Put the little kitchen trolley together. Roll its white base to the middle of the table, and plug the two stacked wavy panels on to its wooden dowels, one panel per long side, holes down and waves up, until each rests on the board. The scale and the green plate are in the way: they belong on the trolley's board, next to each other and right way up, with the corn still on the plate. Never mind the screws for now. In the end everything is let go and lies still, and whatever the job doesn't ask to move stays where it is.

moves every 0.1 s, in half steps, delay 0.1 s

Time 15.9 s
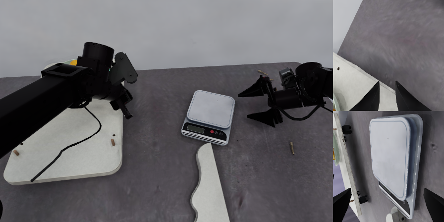C549 R559630367418551526548586482088 L472618370525573564554545428017

L574494507498488474500
L576494508498488474500
L576496510498486472500
L572496507498486474500
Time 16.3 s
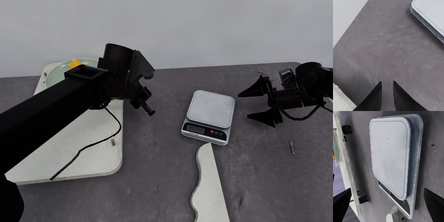C549 R559630367418552526548586482088 L486618371532570564565533432013

L574500507500488474494
L575500512500488476494
L563500511499490480500
L561510510499492484496
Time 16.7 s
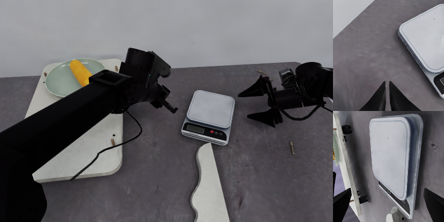C549 R559630367418552526548586482088 L500620372538566564573521435004

L561518516501492486500
L563524517503492490500
L543516509502494494500
L531512512504494496500
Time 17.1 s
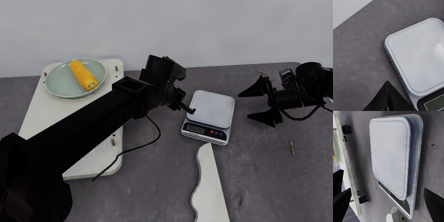C549 R559630367418552526548586482088 L511624373541564564577514437000

L525510516504496498500
L525516514
L523518508
L518514507
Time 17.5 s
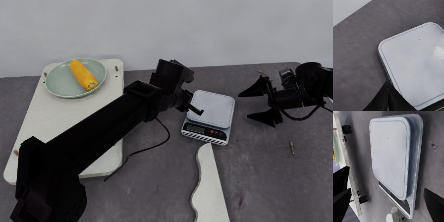C549 R559630367418552526548586482088 L516627375542563565577513438000

L514510505
L512508505
L512508505
L512508505
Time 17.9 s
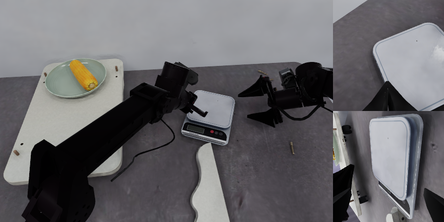C549 R559630367418552526548586482088 L519629376542563565577513438000

L510510505
L506506504
hold
hold
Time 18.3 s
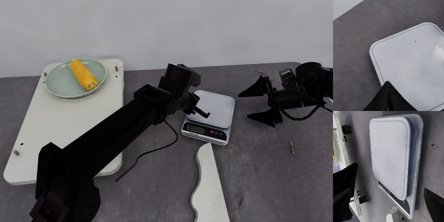C549 R559630367418552526548586482088 L521631376542563565577513438000

hold
hold
hold
hold
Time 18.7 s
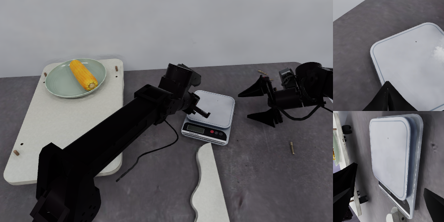C549 R559630367418552526548586482088 L521631376541563566578513439000

hold
hold
R492520501 L498526502
R486536503 L498548502
R486538505 L498548502
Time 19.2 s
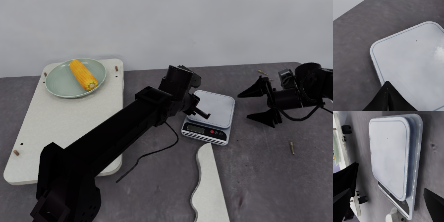C549 R558632367418551526548586482088 L521634376541563566578514439000

R483538507 L498528506
R481540507 L498516506
R484534505 L496514504
R483526507 L494516504
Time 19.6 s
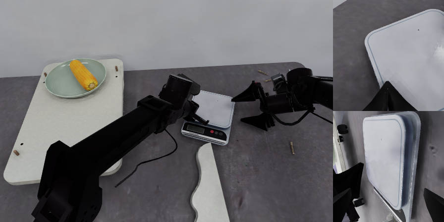C549 R554637368418551526548586483088 L521640377541563566578514439000

R485522507 L496516502
R485522507 L496516502
R486520505 L496516502
R488518505 L494520500
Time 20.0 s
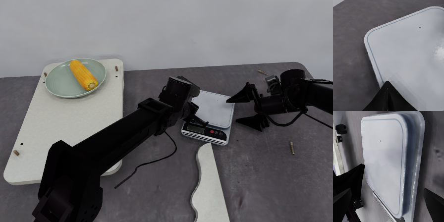C549 R551638369418551526548586483088 L521641377541562567578514439000

R486516505 L494522498
R486518505 L494526498
R492516503 L492526495496498504500
R498514500 L492526495494498504500
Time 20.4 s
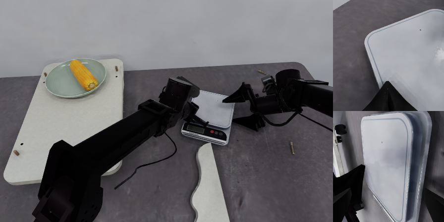C549 R549639369418551526548586483088 L521641378542560568578514439000

R502512500 L492524493494500504500
R502512500 L491526491494500504500
R502512500 L491526491494500504500
R502512500 L491526491492500505500
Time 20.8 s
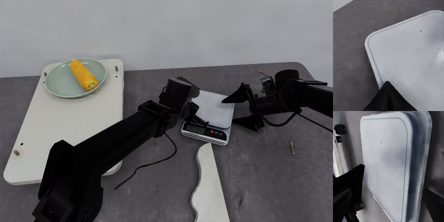C549 R548640369418551526548586483088 L521641378542559569578514440000

R502510500 L492524493492500505500
R502508500 L492522493494500504500
L492520493494500504500
L492520493494500504500
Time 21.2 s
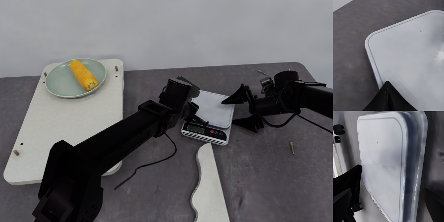C549 R548641369418552526548586482088 L521641378542559568578514440000

L492518493494500504500
L494518494496500504500
L494518494496500504500
L494516496496498504500
